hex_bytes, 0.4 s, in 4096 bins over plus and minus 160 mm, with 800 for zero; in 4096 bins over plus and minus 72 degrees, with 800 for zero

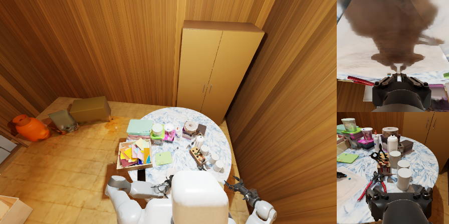R 511 1135 342, -28 59 76, 93 -3 37, 89. L 129 1323 424, 66 51 56, -64 0 76, 12. Camera 1334, 1 72 69, 100 -1 0

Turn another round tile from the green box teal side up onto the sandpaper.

8008008008008008000007F67F87FC800800800AE6
